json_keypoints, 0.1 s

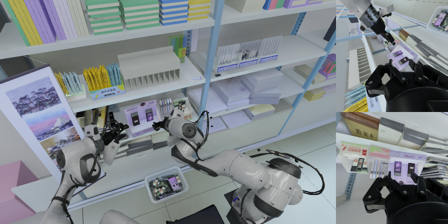R 465 27 130, 81 12 -58, -18 98 -4, 72. L 396 243 212, 49 -77 -42, -2 47 -88, 65. Camera -306 287 1011, 66 -27 -70, -38 -93 0
{"right": {"points": [368.0, 12.4, 199.5, 472.9, -18.1, 131.8, 456.6, 72.2, 128.1]}, "left": {"points": [337.0, 335.0, 261.7, 394.9, 262.9, 174.2, 396.7, 223.3, 249.2]}}

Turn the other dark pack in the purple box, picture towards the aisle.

{"right": {"points": [346.6, -32.9, 214.0, 453.2, -48.7, 144.0, 423.9, 38.3, 140.0]}, "left": {"points": [342.6, 315.2, 253.0, 411.6, 258.7, 162.2, 410.2, 209.7, 231.0]}}
